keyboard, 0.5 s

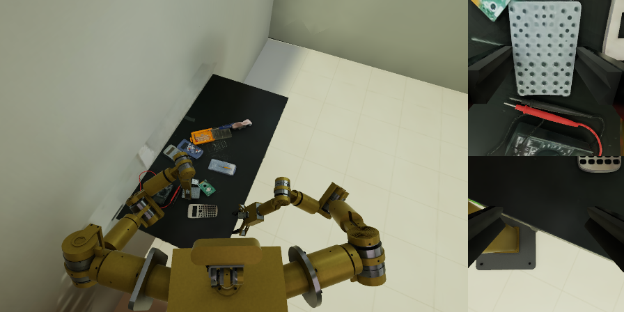R 15 1269 359, -51 86 0, -1 0 100, 81. L -222 1307 543, -2 100 -1, -3 -1 -100, 63. Camera 1324, 1 86 51, 100 -1 0

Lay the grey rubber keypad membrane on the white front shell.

L> d51 r21 s68 x4
